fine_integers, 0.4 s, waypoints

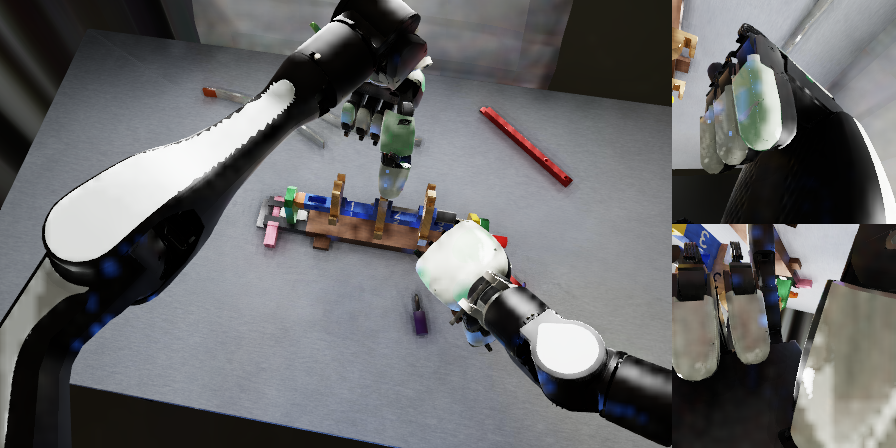R 363 -119 71, -14 15 -98, -86 -52 4, 65, tips 37 119 70, 41 32 81, 24 77 -1, 40 74 -13, 55 71 -26. L 502 -1 148, -59 -33 -74, 79 -2 -62, 90, tips 13 -131 84, 17 -18 93, 15 -74 14, 32 -73 3, 49 -72 -7. Camera 152 16 750, 40 6 -92, 14 -99 0
36328,-11886,7116,-26641,15118,3052,6465,3730,11906,7008,4080,3169,8089,2385,7702,-56,3967,7414,-1331,5486,7125,-2598,50173,-75,14756,-18377,-20250,9995,8952,1337,-13138,8385,1722,-1767,9344,1549,-7363,1351,3195,-7341,270,4912,-7244,-679

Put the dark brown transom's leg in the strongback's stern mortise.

39353,-11337,11307,-22494,17498,6926,2101,3730,11913,7008,4079,3159,8091,2385,7702,-55,3958,7412,-1342,5483,7124,-2602,50240,139,14703,-18325,-20319,10013,9400,1355,-13059,8400,1723,-1770,9344,1547,-7363,1348,3202,-7343,281,4911,-7243,-681
